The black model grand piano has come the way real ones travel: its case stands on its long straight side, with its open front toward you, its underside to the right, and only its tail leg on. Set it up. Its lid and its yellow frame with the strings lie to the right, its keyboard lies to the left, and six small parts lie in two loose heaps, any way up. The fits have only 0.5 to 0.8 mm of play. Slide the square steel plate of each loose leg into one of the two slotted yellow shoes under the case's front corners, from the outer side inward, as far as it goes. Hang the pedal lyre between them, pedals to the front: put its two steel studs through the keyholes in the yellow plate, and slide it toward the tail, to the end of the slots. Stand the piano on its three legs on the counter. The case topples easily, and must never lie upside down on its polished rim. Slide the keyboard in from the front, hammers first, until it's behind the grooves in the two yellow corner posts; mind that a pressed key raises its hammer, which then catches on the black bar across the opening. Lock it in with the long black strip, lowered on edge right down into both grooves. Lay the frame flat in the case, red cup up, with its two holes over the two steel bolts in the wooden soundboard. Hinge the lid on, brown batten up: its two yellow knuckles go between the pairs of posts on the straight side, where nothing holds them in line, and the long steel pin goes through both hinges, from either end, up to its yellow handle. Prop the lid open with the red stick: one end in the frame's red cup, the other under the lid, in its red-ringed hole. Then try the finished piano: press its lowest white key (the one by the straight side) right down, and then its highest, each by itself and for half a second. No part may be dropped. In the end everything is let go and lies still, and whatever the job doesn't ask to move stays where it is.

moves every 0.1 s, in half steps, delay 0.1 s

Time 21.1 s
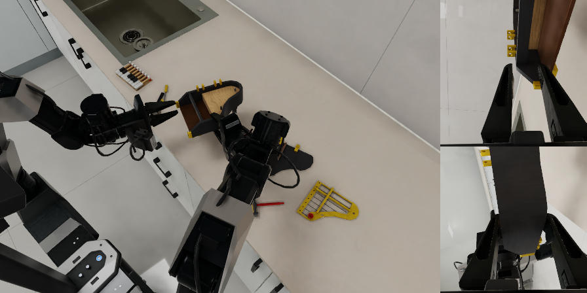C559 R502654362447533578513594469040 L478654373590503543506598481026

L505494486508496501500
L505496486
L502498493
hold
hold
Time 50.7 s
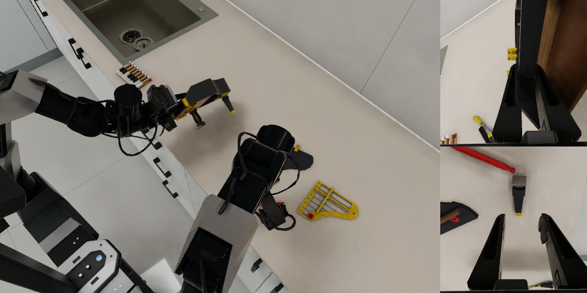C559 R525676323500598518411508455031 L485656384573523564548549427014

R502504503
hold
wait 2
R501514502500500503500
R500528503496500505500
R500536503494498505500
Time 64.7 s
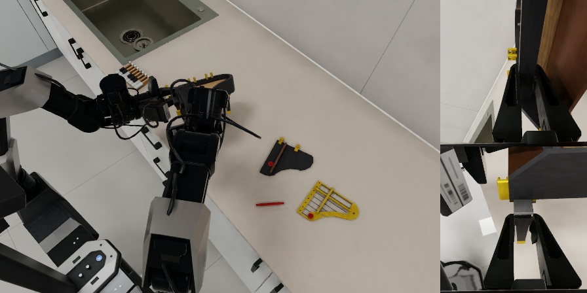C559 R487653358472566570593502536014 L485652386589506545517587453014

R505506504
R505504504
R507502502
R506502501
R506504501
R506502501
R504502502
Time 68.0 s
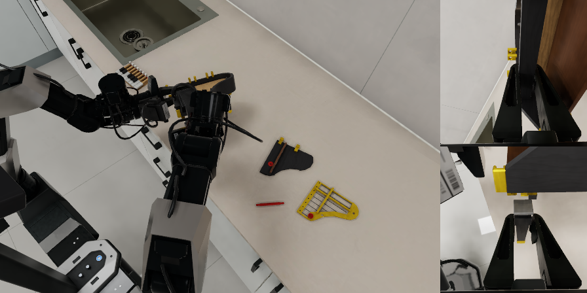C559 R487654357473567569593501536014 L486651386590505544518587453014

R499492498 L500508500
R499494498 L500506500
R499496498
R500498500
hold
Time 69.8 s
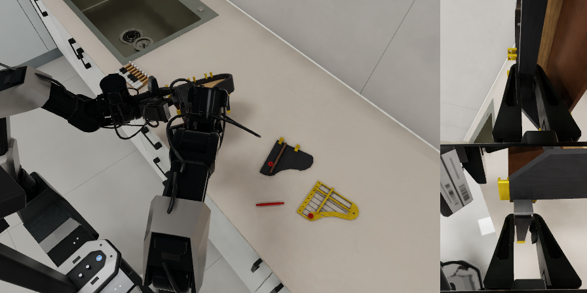C559 R487653359473567569594501535014 L485653387589507546517587454014

R495506506 L502496496
R496506505 L502496493
R496504505 L502496493
R496504505 L502496496
R496504505 L502496493
R498504504 L502496493
R497502502 L502496493
R497502502 L502496493
R497502502 L502496493
R497502502 L502496493
R497502502 L502496493
R497502502 L502496493
R497504502 L502496493
R497502502 L502496493
R497502502 L502494493
R500500500 L502496493
R500498497 L502496493
R502494493 L502496493
R504492489 L502496493
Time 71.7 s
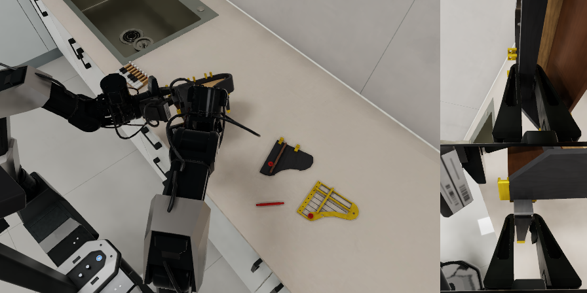C559 R487653359473567569594501535014 L485653387589507546517587454014

R507496492 L502496496
R507498499501496502490
R505502504
R506508505
R506506505
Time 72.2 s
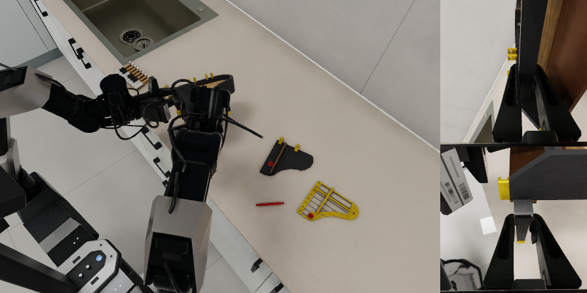C559 R487653358471567569593503537014 L485653386589507545517587453014

R505506504
R505504504 L500496500
R507504502
R506504501
R506504501
R505502504
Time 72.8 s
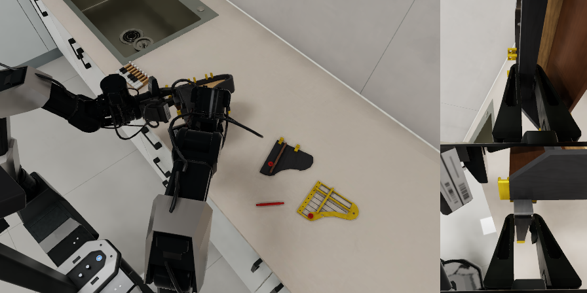C559 R487653359471567569593503537014 L485653387589507545517587453014

R504502502
R504502502
R504502502
R504502502
R504504502
R504502502
R506504498
R509506493500502497490
R509502495
R508502497
R508502497
R508502497
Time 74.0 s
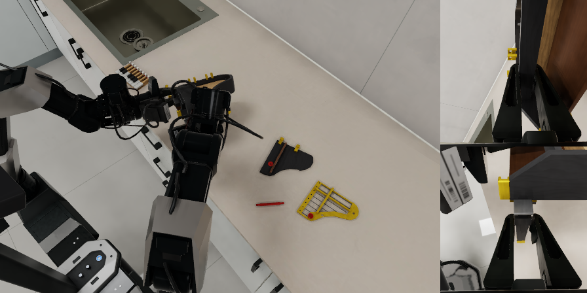C559 R487653358471566569593502537014 L485653386589507545517587453014

R506502498
R506502498
R505502496
R503502498
hold
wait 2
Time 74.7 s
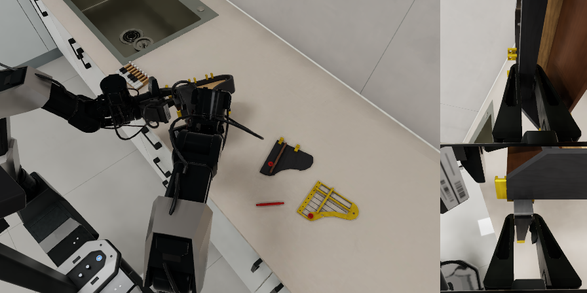C559 R488654358472566569593501536014 L486652386590506544517587453014

L496502505
L498506507
L498506507
R497496492497500500490 L498506507
R496494488 L498506507
R497494490498502497490 L498506507
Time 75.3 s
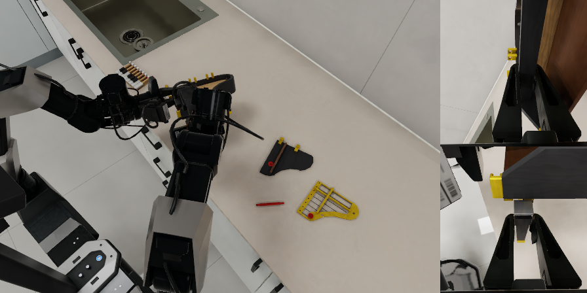C559 R488655357472568568593502536014 L486651385590505544518587453014

R498490494 L497510510
R495488496 L497514510
R496488498 L499514506
R498488497 L499512506
R499490498 L500510503
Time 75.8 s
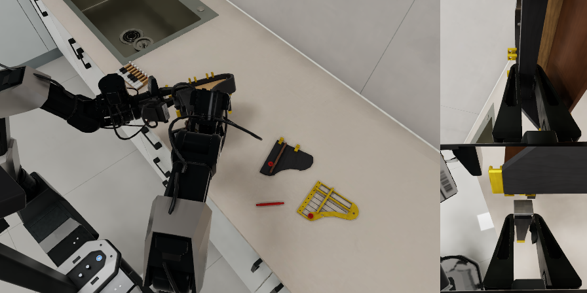C559 R488655357474569567593501536014 L486651385590506544518587453014

R499492498 L500504503
R499496498
hold
hold
hold
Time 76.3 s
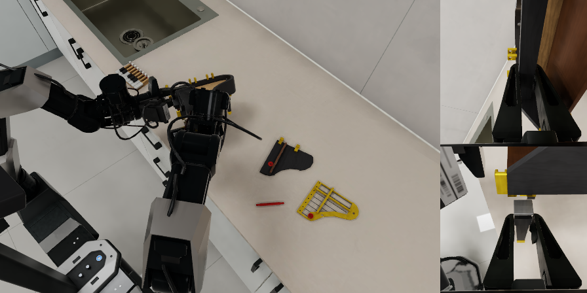C559 R487654357474568568593500536014 L486652386590506544517587453014

hold
R501496502
R503490500502500503490
R501492504
R499498506
R497500510
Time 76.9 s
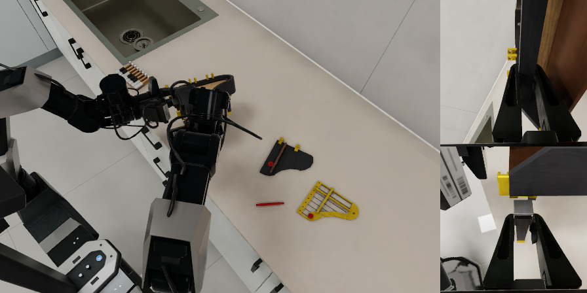C559 R487653357473568568593501536014 L486652386590506544517587453014

R497500512
R497504515
R495510516
R496510511
R496510508
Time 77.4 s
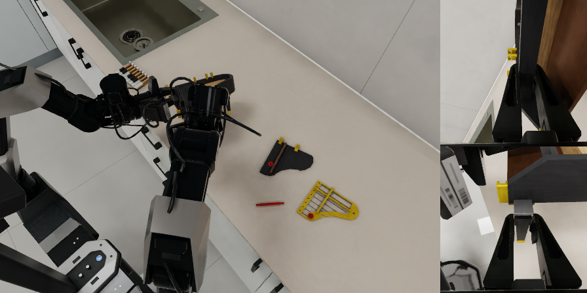C559 R487652359473567569594501535014 L485653387589507545517587453014

R496508505 L501496494
R496508505 L501496494
R496508505 L501496494
R496506505 L501496494
R496506505 L501496494
R496508505 L499496496
R496508505 L501498494
R498506504 L501496494
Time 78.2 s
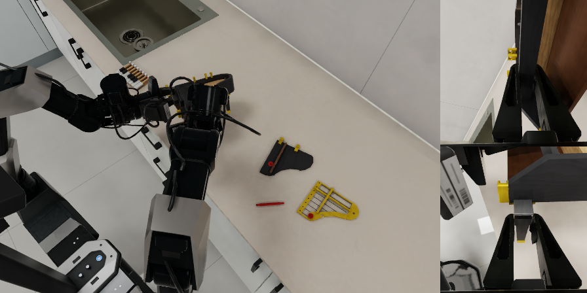C559 R487653359473567569594501535014 L485653387589507546517587454014

R498502504 L502494496
L504494495
L504494495
L502494493
L502494493
L504494495
R500500497 L504494495
R504498495 L504494495
R505494491 L502496493
R507490487 L501496494
R505498491500498500490
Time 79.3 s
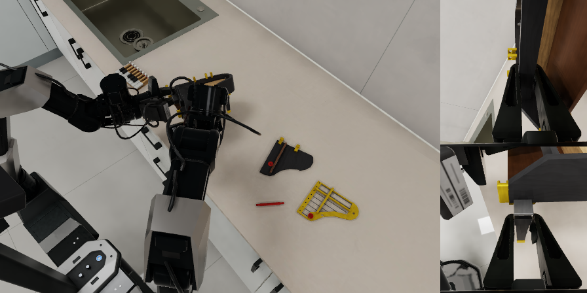C559 R487652359473567569594501535014 L485652386589506545517587454014

R508506497497498500490
R507510499 L498504504
R506512501497498500490 L498504504
R507512502 L500502503
R507512502
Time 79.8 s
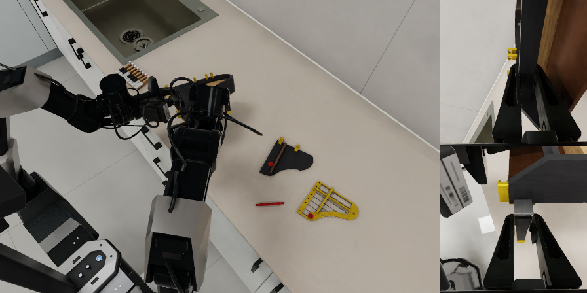C559 R487652359471567568593501537014 L485652386589506545517587453014

R506510501
R506510501
R506510501
R504508499
R504506499
R504504499 L500496500
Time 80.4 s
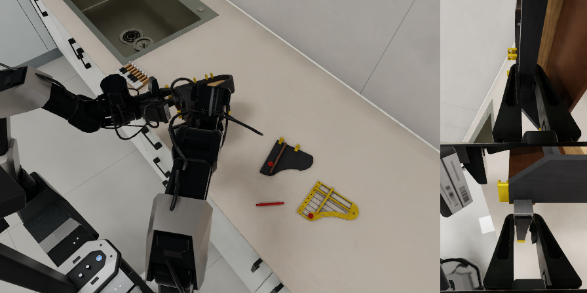C559 R487653359471567568593502538014 L485653387589507545517587453014

R504504499 L500496500
R502504499 L500496500
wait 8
R504506495497502500490
R507510489
R506510488496502501490
R503506490
R501502494
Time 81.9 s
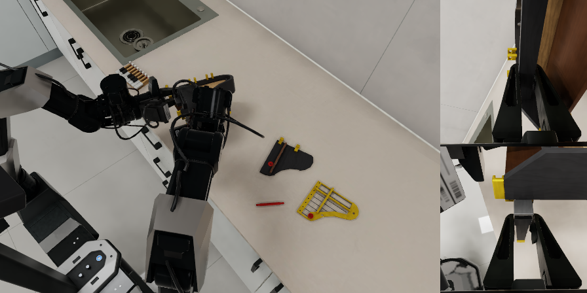C559 R488655358472568568593502537015 L486652386590506544518587453014

R499498496 L496506505
R499490496 L495522516501496507490
R498482494 L495536519500496510490
R499482496 L497532515499496508490
R499488496 L498520507499498506490
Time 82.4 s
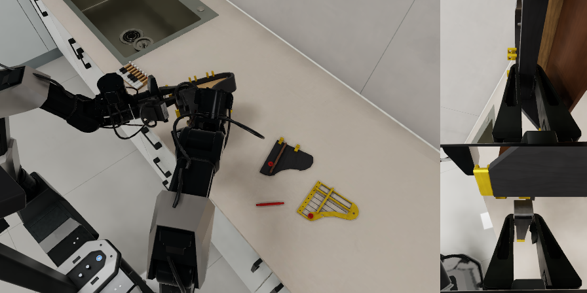C559 R488656358472569566593503537015 L486651385590505543518586453014

R499494498 L500506503
hold
hold
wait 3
R499498498500502497490
R498496497
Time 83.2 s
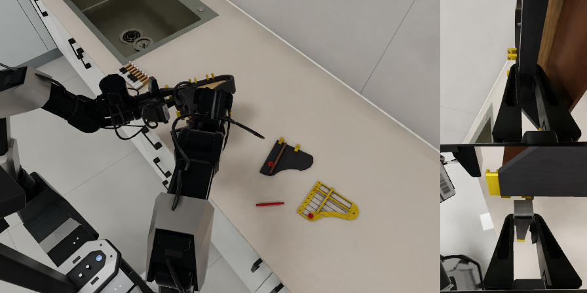C559 R488656358472569567593502536014 L486652385590506543517587453014

R497494500
R500496503
R499500508
R497500512
R495504516
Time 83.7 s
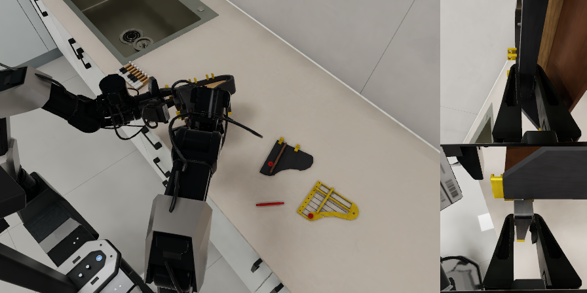C559 R487654358473569567593501536014 L486652386590506544517587453014

R495508516
R496508511
R496508508 L502498496
R496508508 L501496494
R495508506 L502496493
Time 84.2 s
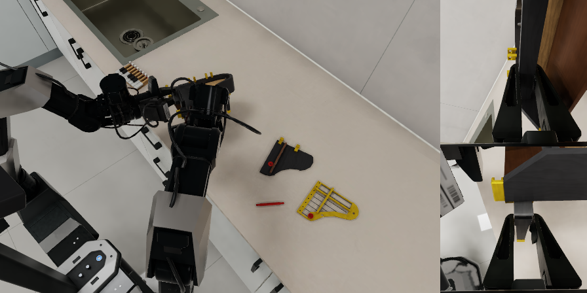C559 R487655360474569567594501535014 L485653387589507545517587454014

R496506505 L502494493
R496504505 L502494493
R496504505 L502496493
R496506505 L501494494
R496506505 L501496494
R496504505 L502494496
R496504505 L502494496
R498504504 L502494493
R498502504 L502494493
R498502504 L502494493
R498502504 L502494496
R498502504 L502494496
R498502504 L502494496
R498502504 L501494494
R498502504 L501494494
R498502504 L502494496
R500500500 L502494496
R502498496 L502494493
R504494489 L502494493
R506488485 L502494496
R501494492
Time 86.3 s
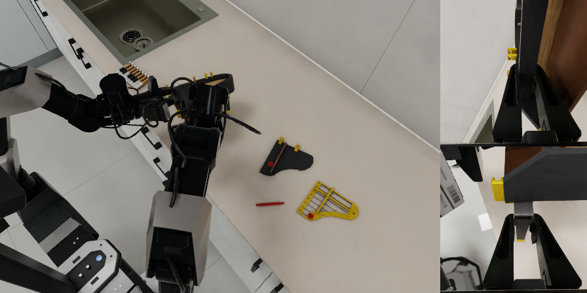C559 R487654359473569567593502536014 L485652386590506544517587453014

R496502498500498500490
R496504501 L498504504
R497504500 L498504504
R497504500 L498504504
R497504500 L500504503
R497504500 L500504503
R497504500 L500504503
R497504500
hold
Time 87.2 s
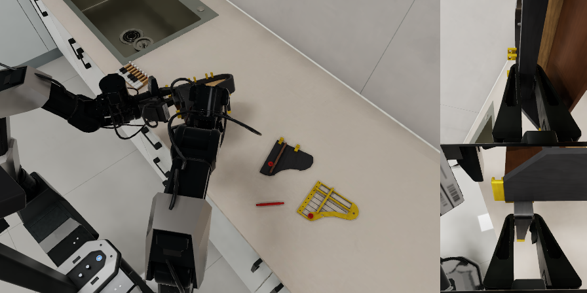C559 R487654359473569567593501536014 L485652386589506544517587453014

hold
hold
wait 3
R509494495 L495502514500494503490
R508494497 L495502514
R506494498 L496502508
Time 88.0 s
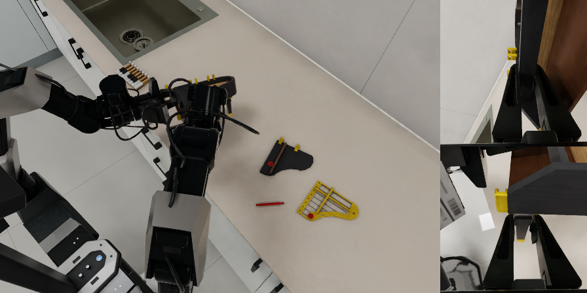C559 R486655359472569567593502537014 L486652385590506543516587453014

R503496498 L498502507
R503498498 L498502507
L496500505
L498500504
R501494494499500498490
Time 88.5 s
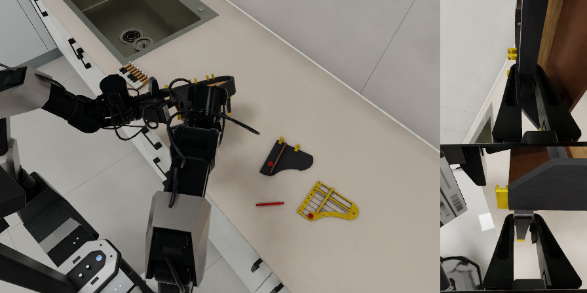C559 R486655359472569567593502537014 L486652385590506543516587453014

R501492489498502497490
R500494490
R499496496
hold
L502504496
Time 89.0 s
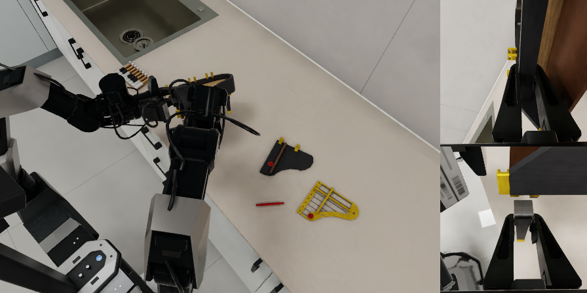C559 R487655357473571565593502536014 L485651386589506544518587453014

R500496503 L502506496
R500496503 L500504497
L502504499
L502504499
L500504500
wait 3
R502494499
R504488499503500498490
R503488500
R503494500
hold
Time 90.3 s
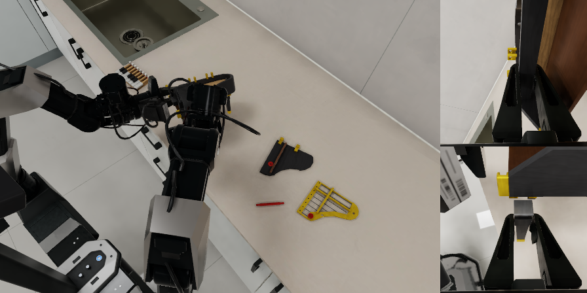C559 R487653357474570567593500536014 L485652386589506544517587453014

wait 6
R496504498
R495506496498500501490
R497504500
R497502502
R495502506
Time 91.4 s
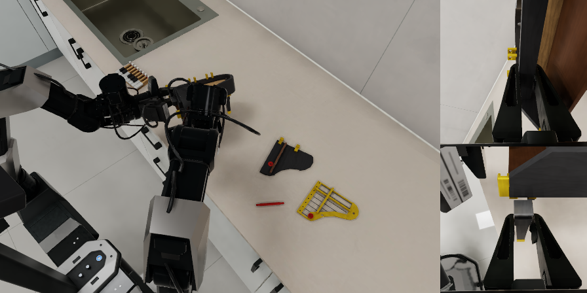C559 R487653357474570567593500536014 L485652386589506544517587453014

R493502511
R494506515
R494508515
R493508511
R493508508 L504496495
